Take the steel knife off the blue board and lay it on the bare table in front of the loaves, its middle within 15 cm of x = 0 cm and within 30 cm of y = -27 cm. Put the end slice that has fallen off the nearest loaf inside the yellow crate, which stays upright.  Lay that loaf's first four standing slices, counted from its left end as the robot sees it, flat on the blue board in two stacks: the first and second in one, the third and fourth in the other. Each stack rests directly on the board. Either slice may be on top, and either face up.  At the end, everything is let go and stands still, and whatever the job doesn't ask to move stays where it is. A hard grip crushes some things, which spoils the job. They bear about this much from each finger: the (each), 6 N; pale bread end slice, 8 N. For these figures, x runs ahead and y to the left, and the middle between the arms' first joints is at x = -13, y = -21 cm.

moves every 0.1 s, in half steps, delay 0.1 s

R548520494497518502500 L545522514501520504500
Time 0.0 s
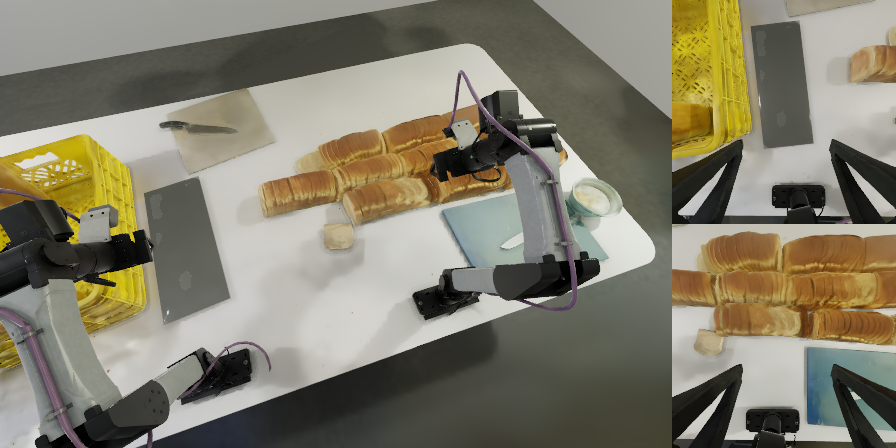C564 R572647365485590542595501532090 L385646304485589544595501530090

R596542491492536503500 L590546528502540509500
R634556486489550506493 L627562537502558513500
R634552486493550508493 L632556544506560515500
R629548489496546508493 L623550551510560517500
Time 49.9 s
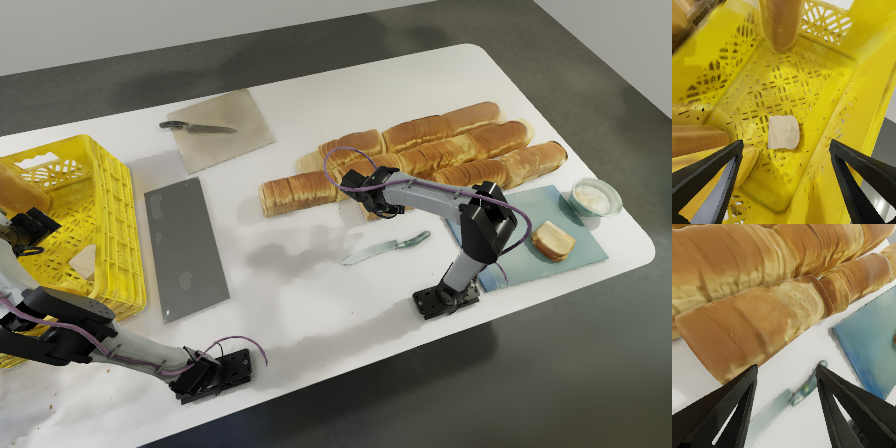C564 R538689364541577548591460485062 L307662318451580535558500582089

R402488515477414432500
R443504525484438445500
R477518532490462460500
R506530538495482474500
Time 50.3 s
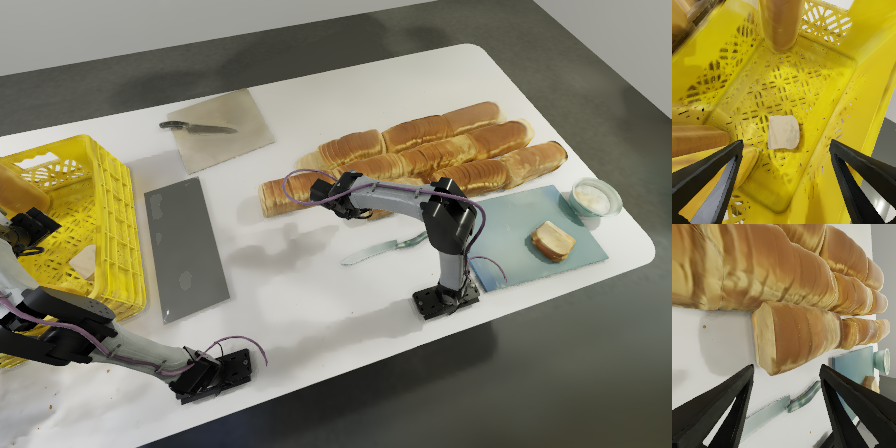C564 R523692366540573555578441521066 L307662318451580535558500582089

R517536547500492483500
R518522534503496488500
R516510518503496488500
R509498506503496490500
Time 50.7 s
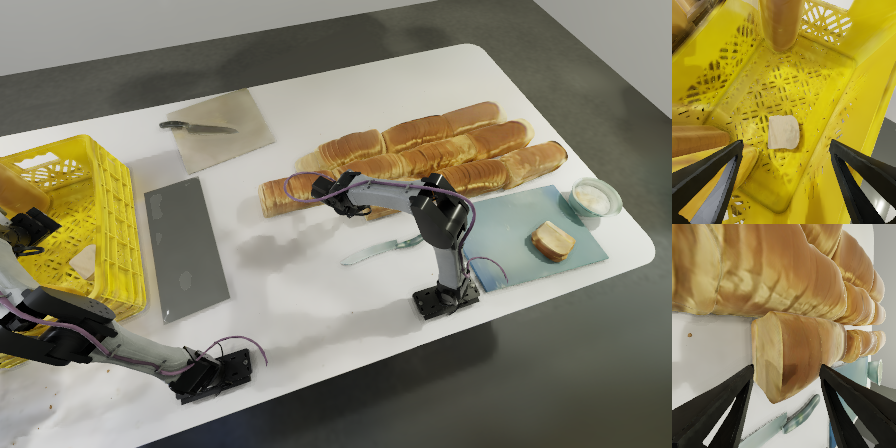C564 R525698372541572555576439523066 L307662318451580535558500582090

R510494500503496490500
R513494498502498489500
R514492495502500489500
R512490496502500489500
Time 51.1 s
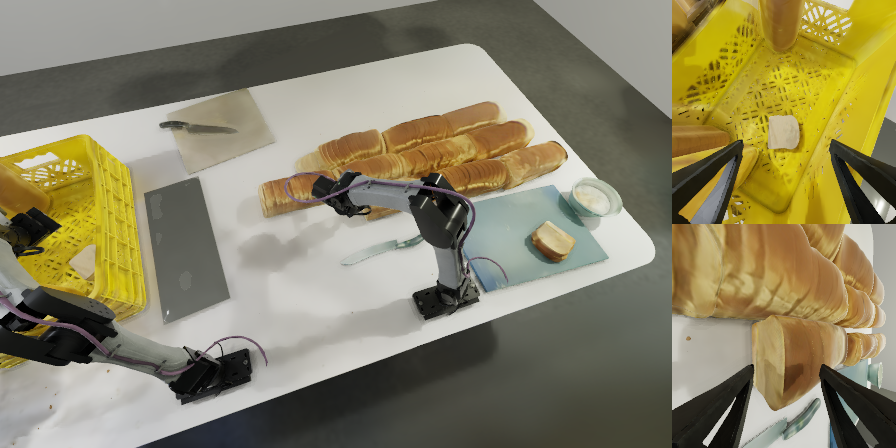C564 R525698373541571557575438524066 L307662318451580535558500582090

R509492496501500492500
R505496496
hold
hold
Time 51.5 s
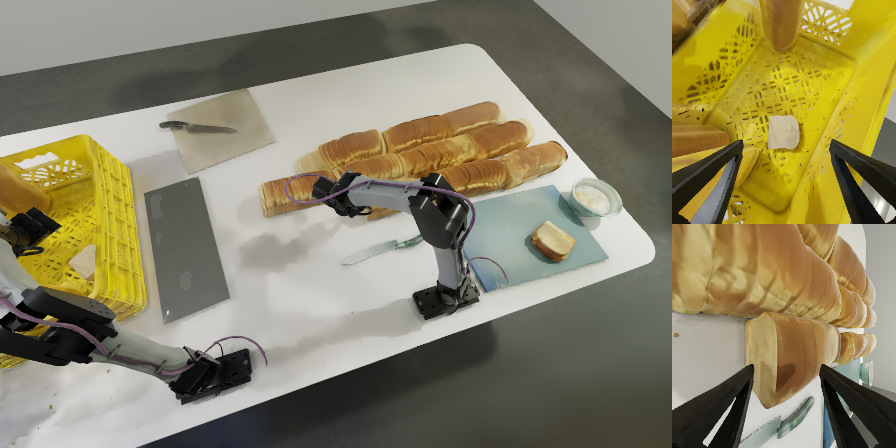C564 R526697373544569557572435524066 L307662318451580535558500582090

hold
hold
hold
hold
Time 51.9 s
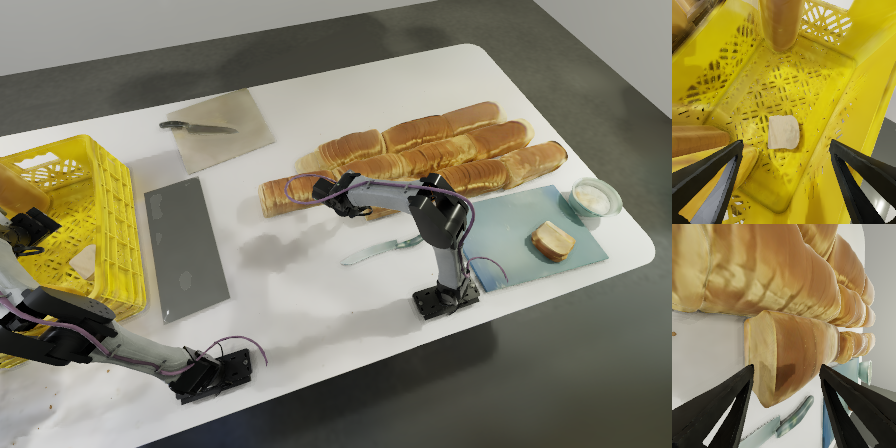C564 R526697372544569557572435524066 L307662318451580535558500582090

R497498502
R497504502
R498510501
R498514501
R498518501500500503495
R501522502498500501495
R503522500498500501495
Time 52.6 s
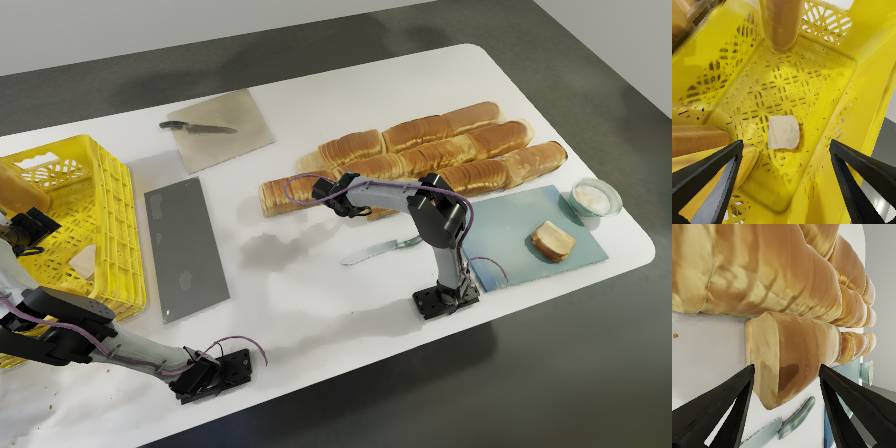C564 R526698373544569557573435523062 L307662318451580535558500582090

R506524498
R506524498
R506524498
R506524498
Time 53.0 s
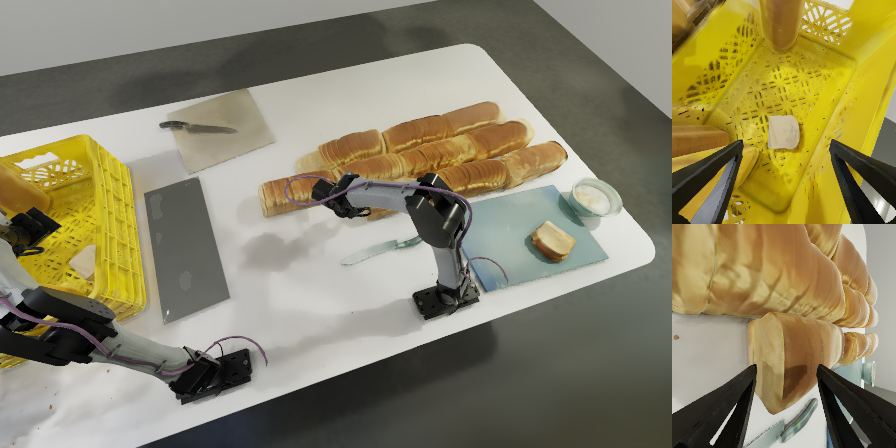C564 R525700373543569558573435523061 L307662318451580535558500582090

R506524498
R506524498
R506522498
R508524497
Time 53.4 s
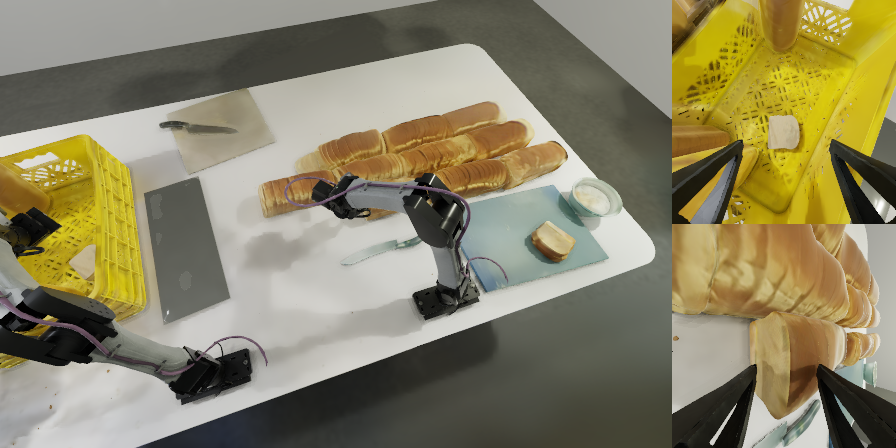C564 R525701373543569558573435523061 L307662318451580535558500582090

R508522497
R508524497
R508522497
R508522497
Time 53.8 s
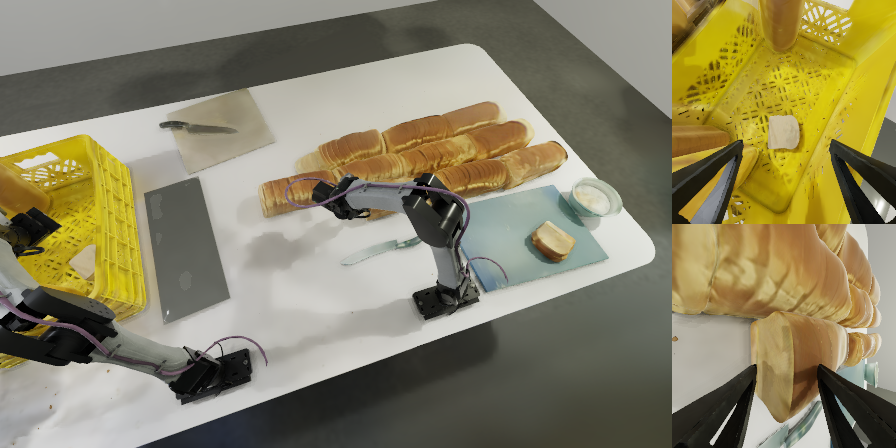C564 R525702373543569558573435523061 L307662318451580535558500582090

R506520495
R506520495
R506520495
R506520495
R506518495
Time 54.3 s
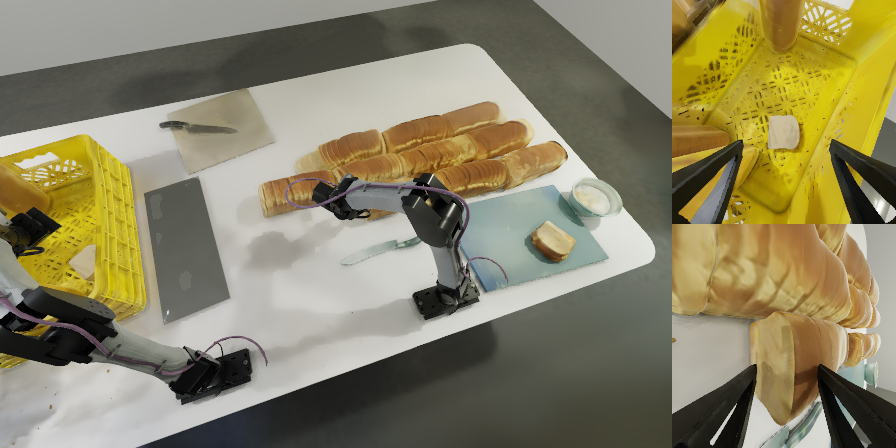C564 R526703373544568559572435522061 L307662318451580535558500582090

R500500500500500500500
R500500500
hold
hold
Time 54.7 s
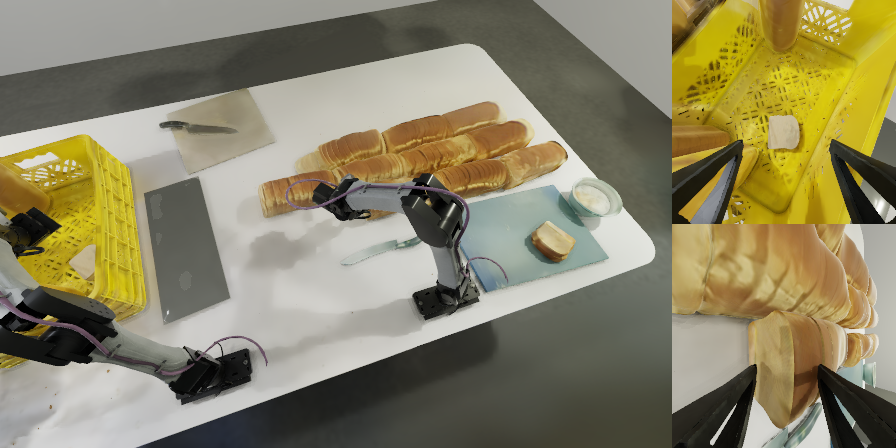C564 R526703373544568559572434522061 L307662318451580535558500582090

R496504495497500502500
R494508489492500503500
R489506488492500503495
R484504489492500503495
R478500487494500502495
R472498486495500504495
R469496485496500505495
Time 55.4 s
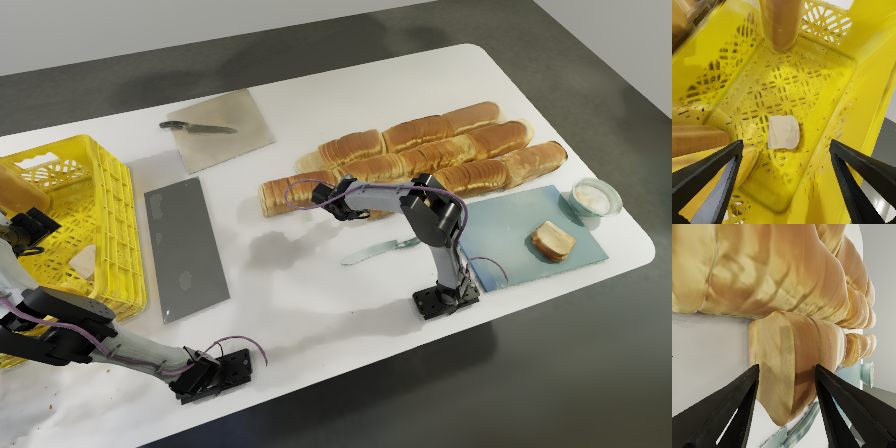C564 R525702373545567559570433523054 L307662318451580535558500582090

R469496485495502506495
R470496487495502506495
R473496487495502506495
R479488488496502505495
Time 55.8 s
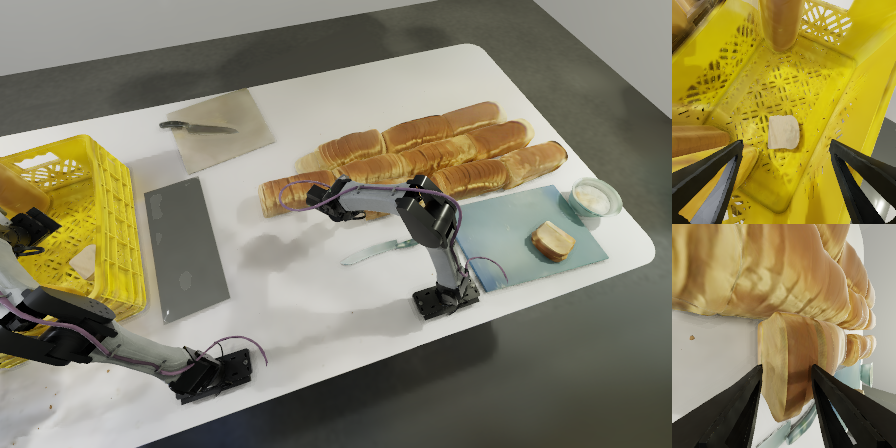C564 R522702372544568559571434523048 L307662318451580535558500582090

R484480489495504504495
R487474492495504504495
R490468493497502502495
R496470495500502500504
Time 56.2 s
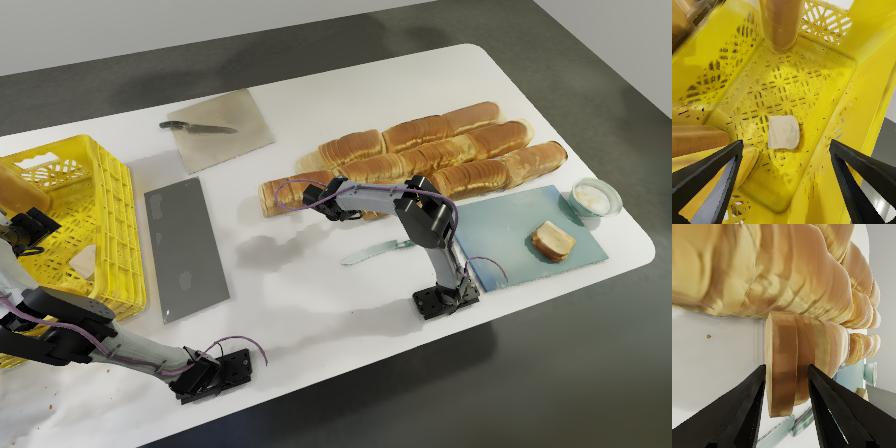C564 R519701371543570557573436525040 L307662318451580535558500582090

R503472498
R508476501503500500513
R511478504503500500509
R512478506503500500505
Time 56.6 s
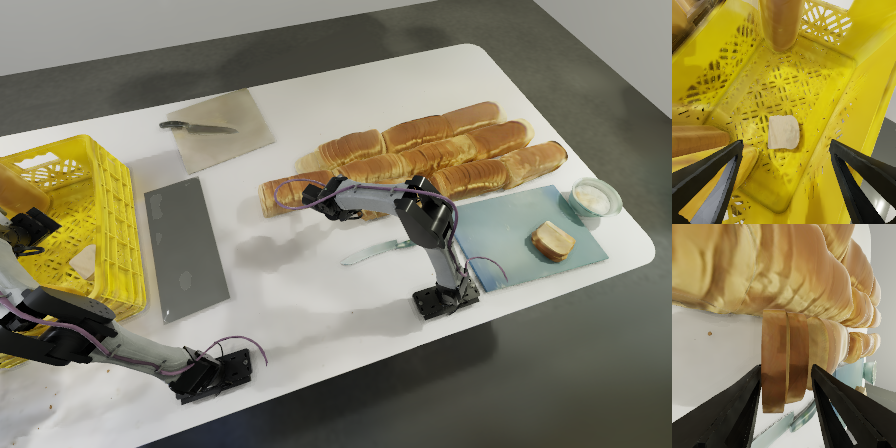C564 R519701370544570556572435525053 L307662318451580535558500582090

R509476506
R508472507
R506472508505500504500
R505470506505500504500
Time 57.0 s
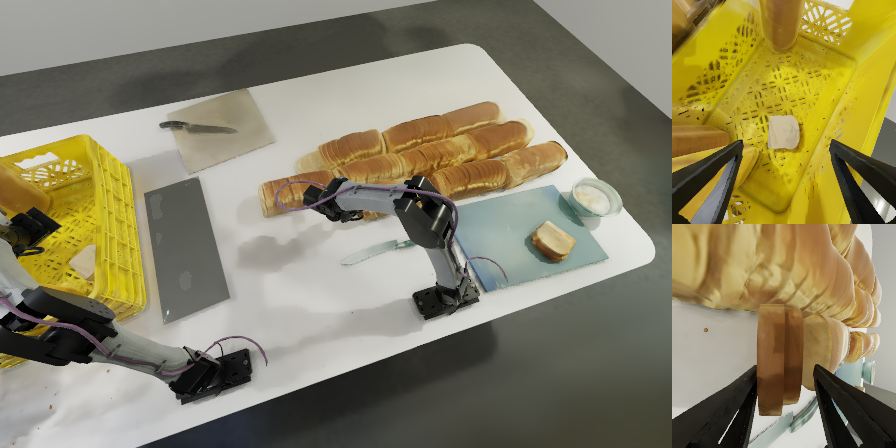C564 R520702370544570556571435526054 L307662318451580535558500582090

R503468508505500504500
R503468508505500504500
R502468506505500504500
R502472506505500504500
